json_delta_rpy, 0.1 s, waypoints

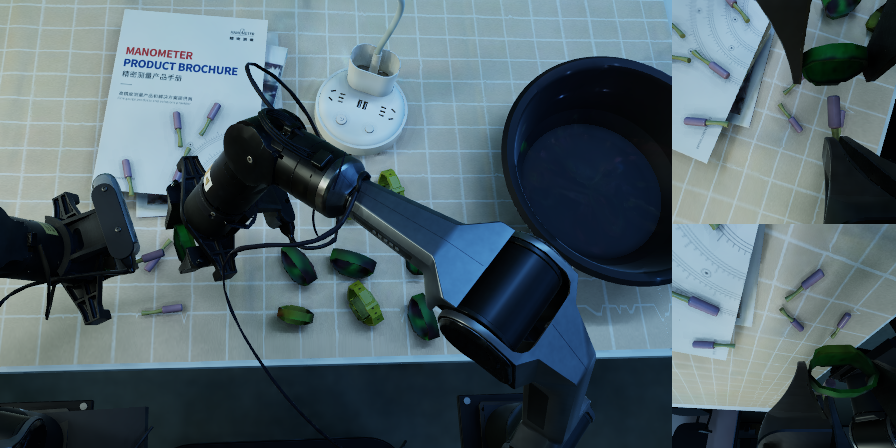R 218 114 113, -18 45 -87, -94 -34 2, 51. L 193 181 115, 15 -40 -90, -94 -34 0, 5. Camera 5 -1 851, 31 -8 -95, -1 -100 9

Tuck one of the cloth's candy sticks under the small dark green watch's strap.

{"right": {"position": {"x": 0.7, "y": -0.2, "z": 0.5}, "rotation": {"roll": -0.1, "pitch": 0.0, "yaw": -0.2}, "grip": 0.41}, "left": {"position": {"x": 13.4, "y": -38.0, "z": 1.0}, "rotation": {"roll": 0.7, "pitch": 0.6, "yaw": 0.0}, "grip": 0.00}}
